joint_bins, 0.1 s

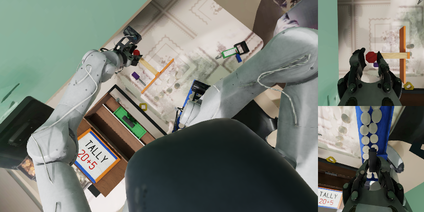R joints 33 -76 -57 -129 143 16 -46, 256 -147 141, 16 -12 -98, -66 -75 -2, 19. L joints 13 -77 4 -48 19 -22 -24, 578 -9 134, 32 -59 -75, -87 -49 1, 30. Camera 190 20 1054, 15 -5 -99, -32 -95 0

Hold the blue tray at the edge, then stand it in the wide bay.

129 126 130 129 128 130 129 0 128 126 128 136 128 123 129 0
